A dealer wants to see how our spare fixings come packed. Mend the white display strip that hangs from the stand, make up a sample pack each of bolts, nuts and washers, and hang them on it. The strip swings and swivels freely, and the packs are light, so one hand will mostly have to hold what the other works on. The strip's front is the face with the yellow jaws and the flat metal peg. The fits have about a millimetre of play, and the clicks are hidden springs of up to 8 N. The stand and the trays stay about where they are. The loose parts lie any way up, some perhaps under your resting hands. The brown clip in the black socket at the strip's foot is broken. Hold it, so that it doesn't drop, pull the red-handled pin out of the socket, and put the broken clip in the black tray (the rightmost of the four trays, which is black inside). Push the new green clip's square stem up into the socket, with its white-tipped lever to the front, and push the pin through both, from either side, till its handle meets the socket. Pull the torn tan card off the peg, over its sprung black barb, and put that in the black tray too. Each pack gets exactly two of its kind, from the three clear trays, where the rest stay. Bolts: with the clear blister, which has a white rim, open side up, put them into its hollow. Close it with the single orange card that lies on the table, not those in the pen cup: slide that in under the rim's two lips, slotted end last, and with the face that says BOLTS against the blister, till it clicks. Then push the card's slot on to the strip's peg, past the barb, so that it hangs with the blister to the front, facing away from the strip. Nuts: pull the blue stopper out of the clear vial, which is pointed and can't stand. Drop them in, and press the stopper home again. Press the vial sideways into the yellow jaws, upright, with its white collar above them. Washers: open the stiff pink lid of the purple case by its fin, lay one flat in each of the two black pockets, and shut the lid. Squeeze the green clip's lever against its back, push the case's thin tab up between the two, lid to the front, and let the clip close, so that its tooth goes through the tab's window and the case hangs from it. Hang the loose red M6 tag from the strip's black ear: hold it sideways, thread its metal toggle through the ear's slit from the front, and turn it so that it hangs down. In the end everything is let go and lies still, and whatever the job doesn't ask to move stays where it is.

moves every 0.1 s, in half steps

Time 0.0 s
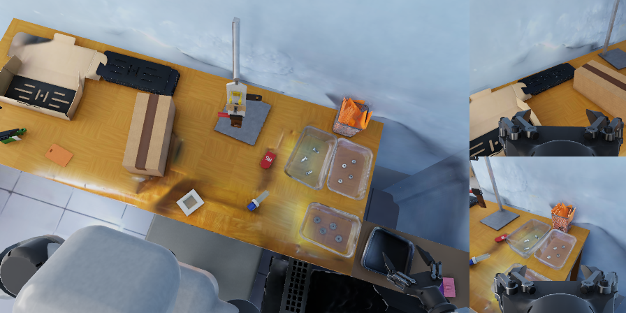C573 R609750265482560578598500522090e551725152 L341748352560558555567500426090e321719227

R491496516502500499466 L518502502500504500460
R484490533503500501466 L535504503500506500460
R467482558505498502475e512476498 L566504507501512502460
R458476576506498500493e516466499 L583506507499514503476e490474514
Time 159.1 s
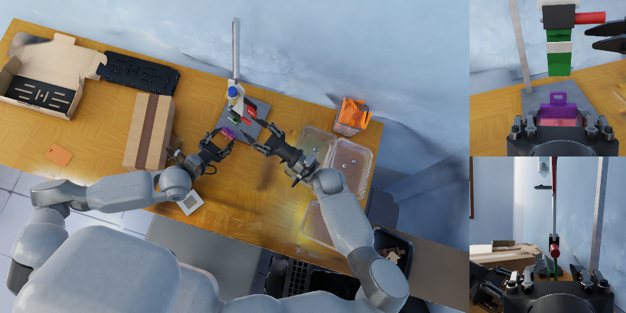C573 R509775360420505560560493580056e585725237 L496802363553542574580505440058e369767293

R476500521 L517492518501500497490
R462498530 L517492519
R455502530502498499500 L512498517501500497490
R464502523 L508500512
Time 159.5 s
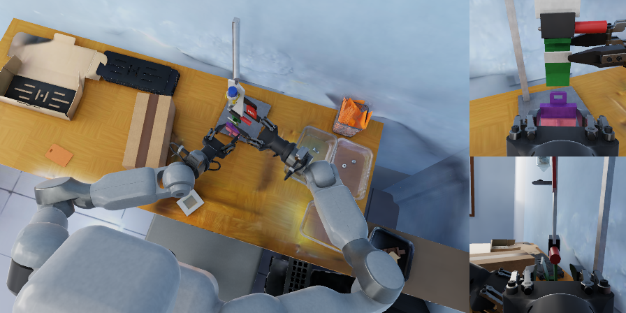C573 R503775365420506559559492580056e583726241 L499801366554540574580504440058e372767294

R472502518 L504500507
R483502512e493516504 L501500502
R488504508e494516500
R495502504
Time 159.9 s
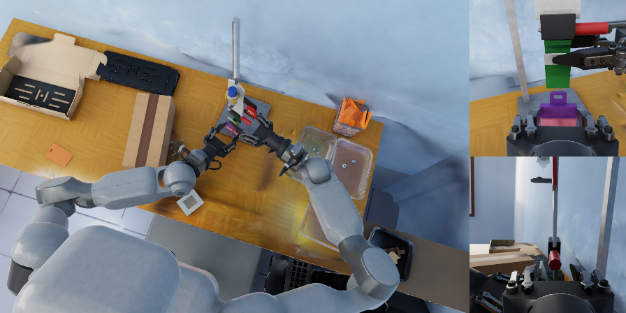C573 R500775368420506559559492580056e582729243 L500800367554540574580504440058e372767294

R497504499
hold
hold
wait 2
R498502501500500500460
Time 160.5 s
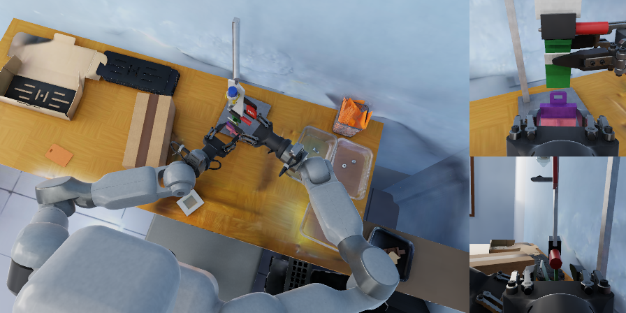C573 R500776368420506559559492581051e582729243 L500800367554540574580504440058e372767294

R498502501500500500460
R500500500500500500460
R500500500500500500474
R500500500500500500486
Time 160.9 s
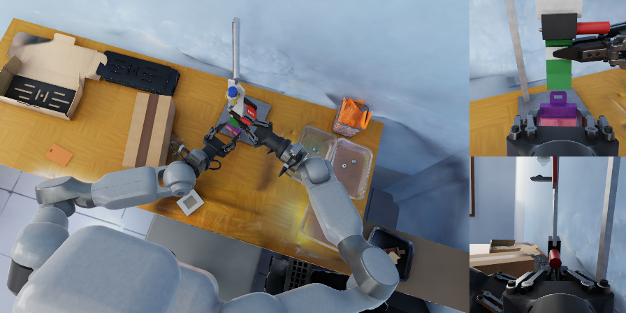C573 R500776367420506559559492581012e582729243 L500800367554540574580504440058e372767294

R500500500500500500489
R500500500500500500489
R500500500500500500489
hold
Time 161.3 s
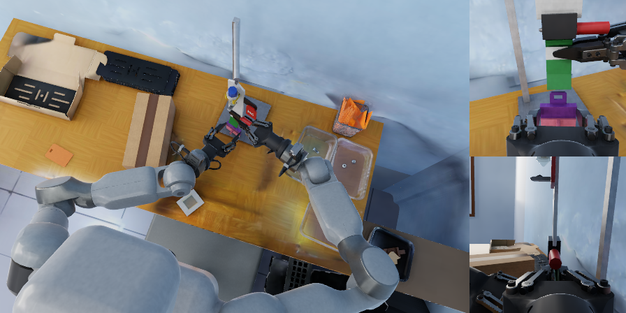C573 R500776367420506559559492581012e582729243 L500800367554540574580504440058e372767294

hold
hold
hold
hold
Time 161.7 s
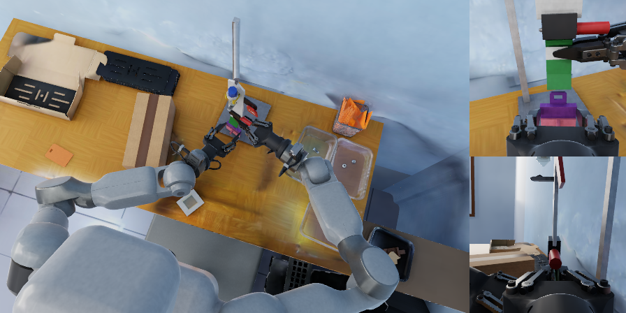C573 R500776367420506559559492581012e582729243 L500800367554540574580504440058e372767294

hold
hold
hold
hold
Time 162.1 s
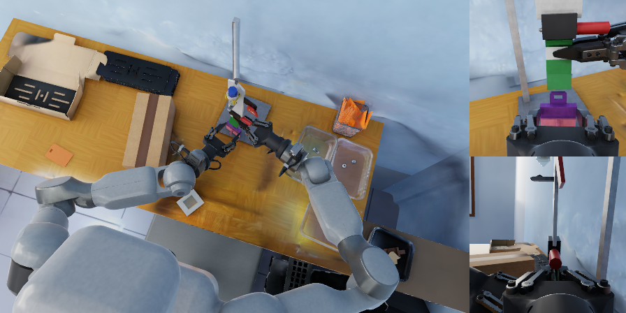C573 R500776367420506559559492581012e582729243 L500800367554540574580504440058e372767294

hold
hold
hold
hold
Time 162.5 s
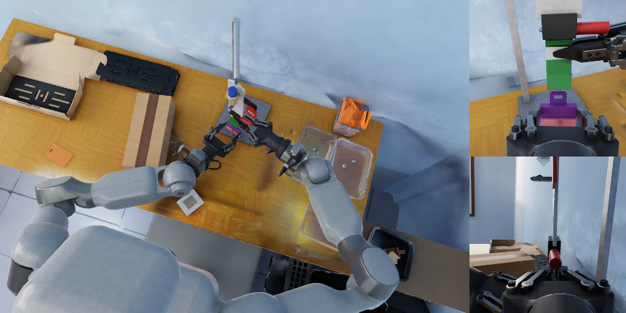C573 R500776367420506559559492581012e582729243 L500800367554540574580504440058e372767294

hold
hold
hold
hold
